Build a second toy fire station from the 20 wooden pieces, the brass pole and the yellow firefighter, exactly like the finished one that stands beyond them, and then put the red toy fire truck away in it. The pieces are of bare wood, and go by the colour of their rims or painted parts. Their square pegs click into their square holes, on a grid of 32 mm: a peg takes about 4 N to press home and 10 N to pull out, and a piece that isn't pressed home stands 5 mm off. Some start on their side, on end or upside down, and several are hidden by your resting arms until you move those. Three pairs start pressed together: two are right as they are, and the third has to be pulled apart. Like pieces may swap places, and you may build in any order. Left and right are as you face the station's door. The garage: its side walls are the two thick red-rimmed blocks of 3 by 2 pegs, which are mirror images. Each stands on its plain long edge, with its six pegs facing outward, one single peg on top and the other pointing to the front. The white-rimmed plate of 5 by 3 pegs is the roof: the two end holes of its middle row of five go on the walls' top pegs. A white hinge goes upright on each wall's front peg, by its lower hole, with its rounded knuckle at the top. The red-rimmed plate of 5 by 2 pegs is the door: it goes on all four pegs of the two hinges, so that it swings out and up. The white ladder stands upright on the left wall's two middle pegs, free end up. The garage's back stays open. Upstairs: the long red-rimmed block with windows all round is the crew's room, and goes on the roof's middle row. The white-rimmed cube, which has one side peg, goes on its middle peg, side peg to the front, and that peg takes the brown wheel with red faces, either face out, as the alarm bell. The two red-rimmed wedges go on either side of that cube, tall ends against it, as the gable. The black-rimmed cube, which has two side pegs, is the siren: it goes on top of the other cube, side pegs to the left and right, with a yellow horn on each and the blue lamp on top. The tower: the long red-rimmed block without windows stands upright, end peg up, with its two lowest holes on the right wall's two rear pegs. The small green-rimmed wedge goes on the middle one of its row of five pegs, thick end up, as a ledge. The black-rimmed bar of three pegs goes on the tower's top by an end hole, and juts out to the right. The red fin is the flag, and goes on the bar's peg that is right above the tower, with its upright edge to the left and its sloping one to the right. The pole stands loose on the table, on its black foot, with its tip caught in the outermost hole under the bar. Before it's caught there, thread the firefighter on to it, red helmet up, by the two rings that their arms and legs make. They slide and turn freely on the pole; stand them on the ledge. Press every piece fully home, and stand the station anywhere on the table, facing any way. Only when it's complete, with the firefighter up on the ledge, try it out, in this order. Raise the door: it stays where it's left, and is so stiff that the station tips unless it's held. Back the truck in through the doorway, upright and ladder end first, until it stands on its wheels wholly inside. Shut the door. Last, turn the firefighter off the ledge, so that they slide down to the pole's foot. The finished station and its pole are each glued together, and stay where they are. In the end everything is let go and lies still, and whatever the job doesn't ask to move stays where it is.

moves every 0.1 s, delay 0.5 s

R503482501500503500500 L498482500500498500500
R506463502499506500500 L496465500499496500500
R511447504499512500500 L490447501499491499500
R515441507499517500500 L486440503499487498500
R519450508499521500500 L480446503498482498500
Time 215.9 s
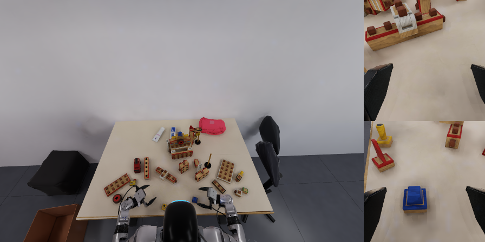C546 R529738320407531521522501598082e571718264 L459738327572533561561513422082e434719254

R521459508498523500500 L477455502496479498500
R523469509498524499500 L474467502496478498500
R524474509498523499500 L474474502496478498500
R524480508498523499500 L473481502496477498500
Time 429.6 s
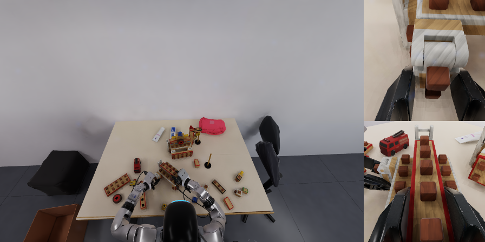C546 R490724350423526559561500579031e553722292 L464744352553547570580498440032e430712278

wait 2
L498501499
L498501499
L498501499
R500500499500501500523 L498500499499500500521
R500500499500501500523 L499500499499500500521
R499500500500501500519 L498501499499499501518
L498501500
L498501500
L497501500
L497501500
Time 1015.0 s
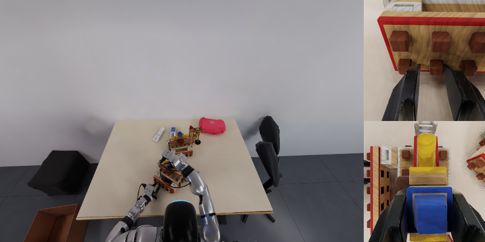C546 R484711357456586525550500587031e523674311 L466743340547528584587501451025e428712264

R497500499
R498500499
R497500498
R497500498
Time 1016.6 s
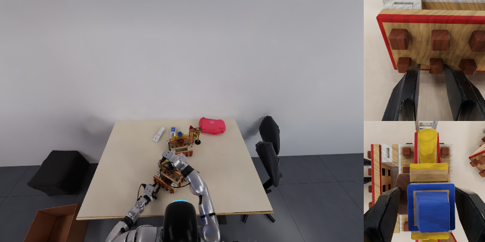C546 R484712357457587523551502586053e523674311 L466744339547528583587500451025e428712264

R503477493502497501500 L489488484
R502484495 L495477483502501500506
R497491497 L502466483501502501506
R495497499 L506470490
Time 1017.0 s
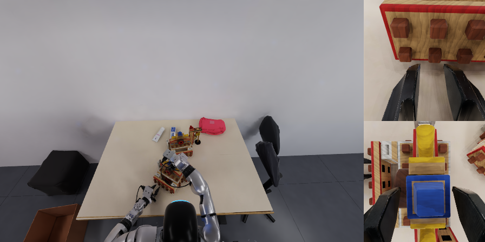C546 R486710356458588523551501586053e524673311 L464744337547530583587500451025e427711262

R496496500 L517473497502501499509
R496496501 L526475502501501499508
R496496501 L533476499499502501505
R496496501 L536479500498502501509
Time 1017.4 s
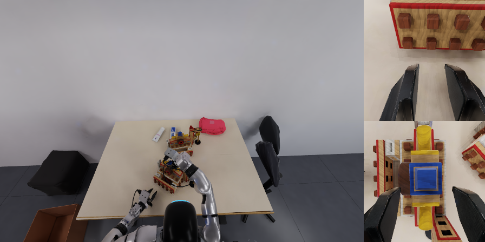C546 R489704355458587524551501586053e528670311 L461741328547532582587500450028e425703257

R495496501502498501500 L537482501497502502509
R495496501502498502500 L537486500496502502505
R495496501502498501500 L537492498494502502500
R494496501502498501500 L537494497493502502500
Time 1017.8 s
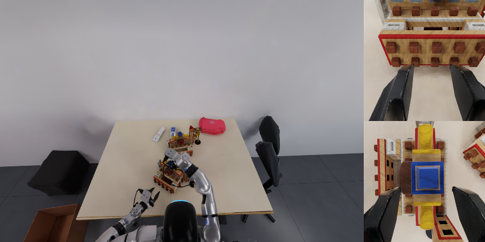C546 R489704354458588524550501586053e528670311 L467731327549531581585501448038e423696258

R495496501502498501500 L538495498493502503500
R495496501502498501500 L537498498493503504500
R495496501503498501500 L537499499493503504500
R495496501503498501500 L536500500493502504500
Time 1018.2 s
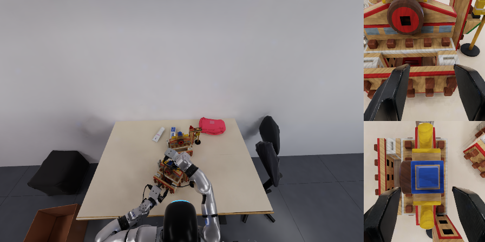C546 R489704354458588523551501586053e528670311 L481722329552531580584502445046e423699267

R494496500502498502500 L534506503494501505500
R495497500 L530509506495501504500
R496497501e500494498 L524510508496500504500
R496497501e500494498 L519507508498500503500
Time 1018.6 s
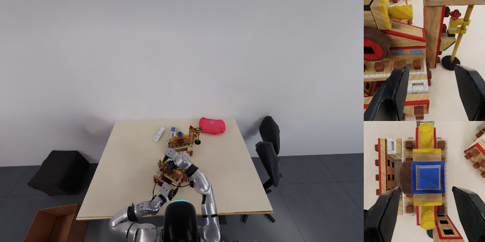C546 R489704354458588523551502586053e528670310 L496716330555534577581500442046e430708283

R496496501502498501500 L513504506
R495497501502498501500 L510505507
R495496502502498501500 L508505509500499501500
R495496502503498502500 L507504509
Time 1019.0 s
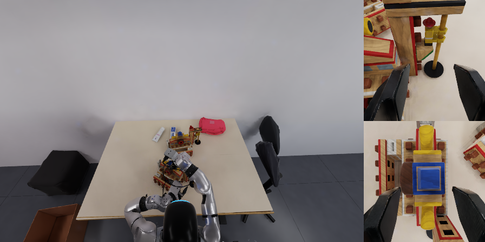C546 R489704354458588523550501586053e528669310 L508716330556540572579499439046e441711296

R495496501503498502500 L507503508
R495496501502498502500 L507502507
R495497500 L507502508502501501500
R495497501 L507502508
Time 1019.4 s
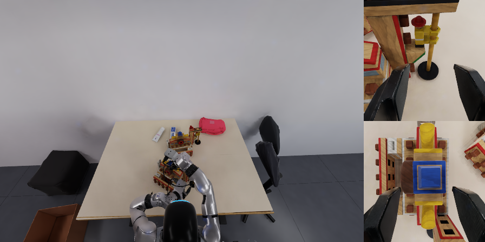C546 R489704354458588523550502586053e528668310 L513718331556543571579499438046e446712300

R495496501502498501500 L505501506
R495496501502498501500 L503499504
R495496501502498501500 L502497503
R495496501503498501500 L502497503
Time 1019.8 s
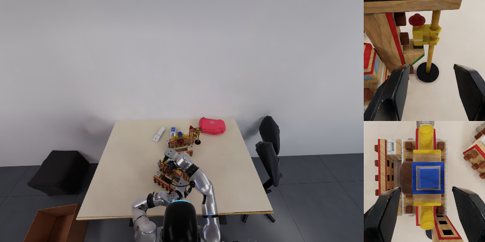C546 R489704354458587524550501586053e528668310 L515721333556544570579499439046e449713300

R495496501503498501500 L502497503
R494496501502498501500 L502497503
R495497501 L502496503
R497497502 L502496503
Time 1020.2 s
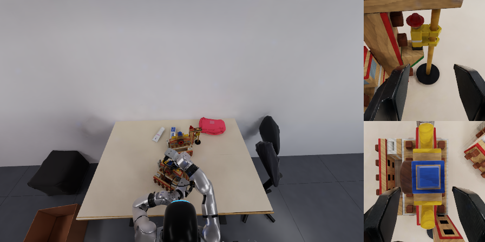C546 R489704354457588523551502586053e528668310 L516722334556544570578500438046e449714301

R496496502503498501500 L502496502
R496496502503498501500 L502497502
R496496502503498501500 L502496502
R496496502502498501500 L502496502
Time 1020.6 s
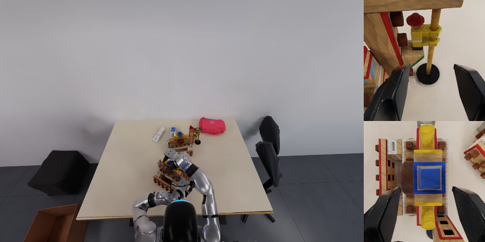C546 R489704354458588523550502586053e528668310 L516722335556544570578500438046e450714301

R496496502502498501500 L502497502
R496496502503499501500 L502496502
R496496502503499501500 L502496502
R495496501502499501500 L504497502e503500502
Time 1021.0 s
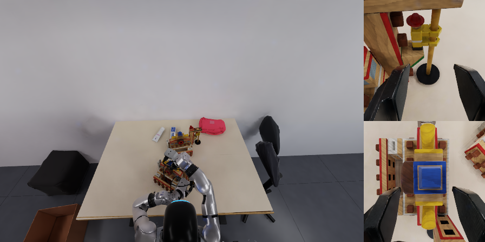C546 R489704354458588523550502586053e528668310 L516722335556544570578500438046e450714301

R496497501 L507497501e506501502
R496497501 L508498501502501499500e507501503
R495496501502498501500 L506497502e505500502
R496496501502498501500 L503497503
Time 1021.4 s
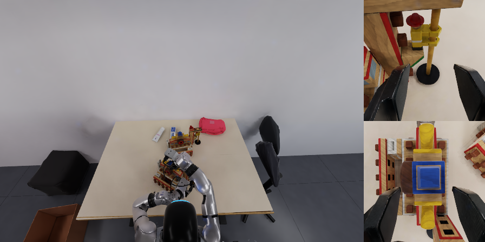C546 R489704354458588523550501586053e528668310 L516722335556544570578500438046e450714301

R496496502503498501500 L502496503
R495496502503498501500 L502496503
R495496502503498501500 L502496503
R496496502502498502500 L502496503
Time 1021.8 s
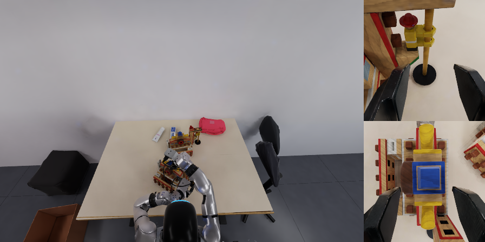C546 R489704354458588523551502586053e528668310 L518722334557544569578499437046e451714301

R495496501502498502500 L502496503
R496497501502498502500 L502496503
R496497501 L501497502
R496497501 L501498501
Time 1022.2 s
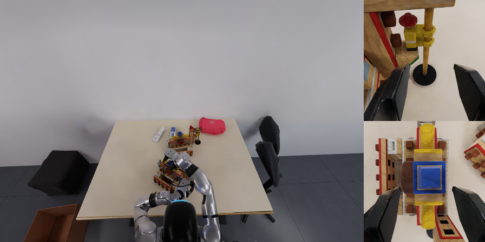C546 R489704354458588523550501586053e528668310 L518723334557544569578499437046e451714301

R495497501 L501498501
R495497501 L501498501
R495497501 L501498501
R495497501
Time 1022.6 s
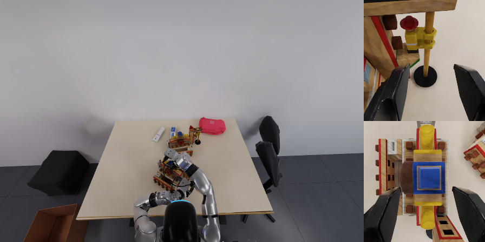C546 R489704354458587523550501587053e528668310 L518722334557543570578500437046e451714301

R495497501
R495497501
R495497501
R495497501
R496497501
R497498500
R497498500
R497498500
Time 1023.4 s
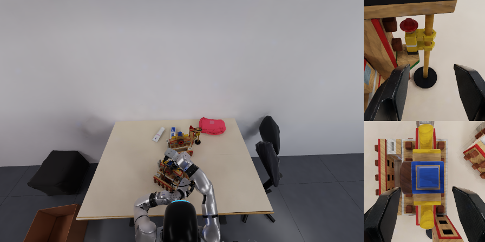C546 R489704354457587523550501587053e528668310 L518722335557543570578500437046e451714301

R498498500
R498498500
R498498500 L504501506
R498498500 L507503511
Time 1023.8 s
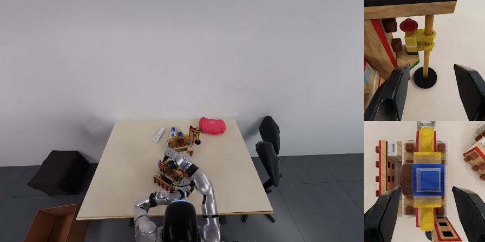C546 R488704354457587524549501587053e528668310 L518722335557543570578500437046e451714302

R499498501 L511503515
R498498500 L512503516
R498498500 L514502516
R499498500 L513503516
R499498500 L513503513
R498498500 L512503512
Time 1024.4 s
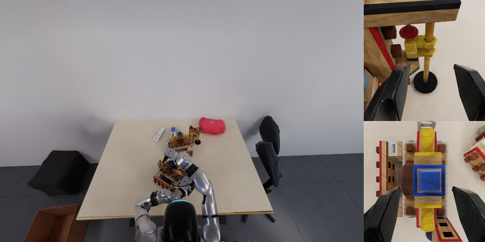C546 R488704354456587524549501587053e528668310 L520722337557542571578500437046e453713302

R499498501 L512502508
R499498501 L510502507
R499498501 L506501504
R498498500 L502501502
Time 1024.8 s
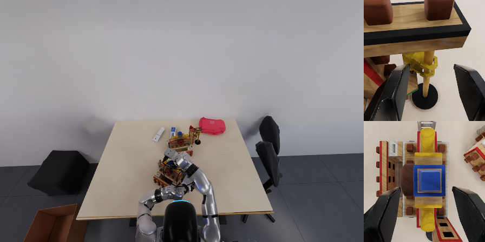C546 R488704354456587523549501587053e528668310 L525722343557542571578500437046e458712305

R498498500
R498498500
R498498500 L492500495
R498498500 L483500489
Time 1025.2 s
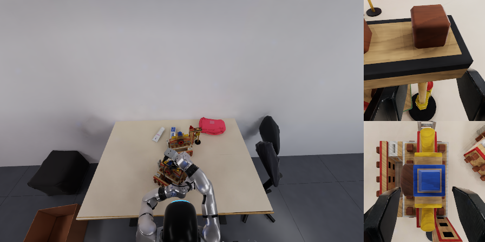C546 R488704354456587523549501587053e528668310 L529722346557543570578500437046e461711307

R498499500 L481499484
L485498482
L488498482
L488499483
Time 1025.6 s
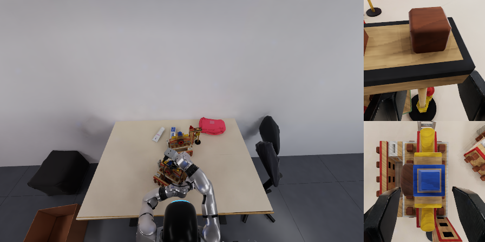C546 R488704354456587523549501587053e528668310 L529722346556543571578500438046e461711306

L492499486
L493497488
L494497491
L494497491
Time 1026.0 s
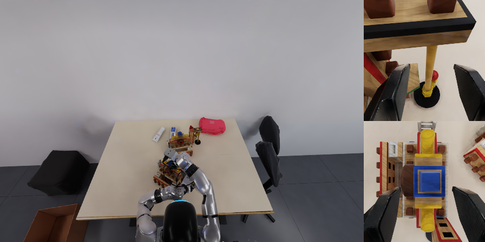C546 R488703354456587524549501587053e528668310 L523722342556542571578501438046e456713304

L494498492
L494498492
L494498492
L495499492
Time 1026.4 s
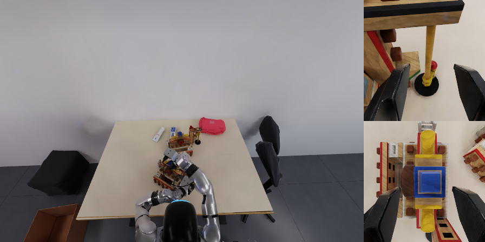C546 R488703354456587524549501587053e528668310 L520721337557542571578501437046e453713302

L497500495
L498501497
L498502498
L499502498
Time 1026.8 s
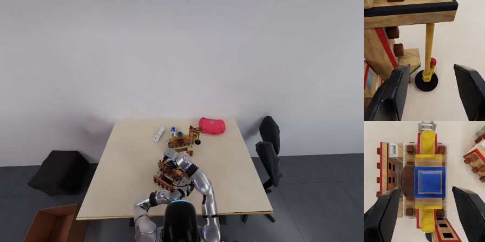C546 R488703354456587524549501587053e528668310 L518720335557542571578501437046e451713302

L499502499
L499502499
L499502499
L499502499
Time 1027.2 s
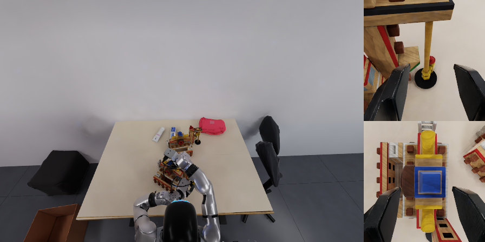C546 R488703354456587524549501587053e528668310 L518719334557542571578500437046e451713302

L499502499
L499502499
L499502499
L499502499
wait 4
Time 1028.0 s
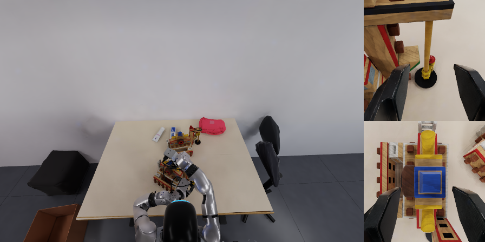C546 R488703354456587524549501587053e528668310 L517719334557542571578500437046e451713302

R503494498 L497498494
R505489497 L494496489
R510482494 L489492483
R514480493 L486490480
R512486495 L489492485
R510490492 L490493487
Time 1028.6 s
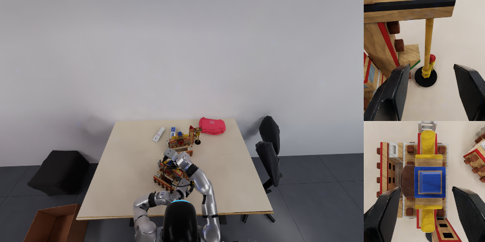C546 R488703354456587524549501587053e528668310 L517720334557542570578500437046e450713301

R510490491 L489494490
R510489490 L489494490
R507492493 L493495492
R507494494 L493496495
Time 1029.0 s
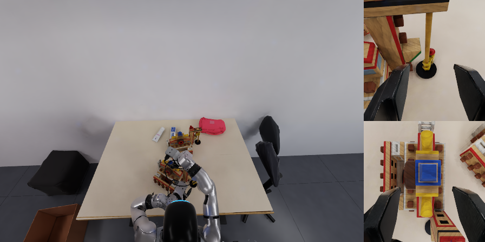C546 R491697353456586524549500587053e531665309 L513717328557542571578501437046e447713300

R506494494 L493497496
R506494494e508491494 L493498497
R505495494e507490493 L494498497e489488498
R506497494 L493498497e488486498
